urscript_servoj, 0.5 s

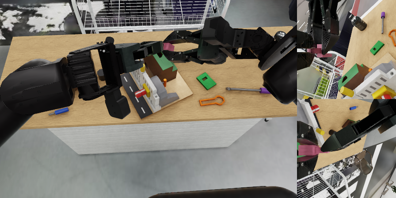R joints -47 -42 40 -116 -22 43 41, 550 -18 328, 44 75 -50, 87 -23 43, 20. L joints -54 47 -48 -114 -62 -33 -39, 542 5 349, 62 -65 -44, 43 75 -50, 9. Camera 136 55 827, 45 -2 -89, -5 -100 0
servoj([-0.8233, -0.7402, 0.6994, -2.0268, -0.3755, 0.7545, 0.7105]) # right
rq_move(202) # right
servoj([-0.9479, 0.8177, -0.8314, -1.9928, -1.0743, -0.5695, -0.6743]) # left
rq_move(230) # left

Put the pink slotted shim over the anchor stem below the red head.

servoj([-0.8220, -0.7409, 0.6994, -2.0266, -0.3757, 0.7494, 0.7103]) # right
rq_move(165) # right
servoj([-0.9472, 0.8202, -0.8300, -1.9910, -1.0757, -0.5730, -0.6726]) # left
rq_move(255) # left
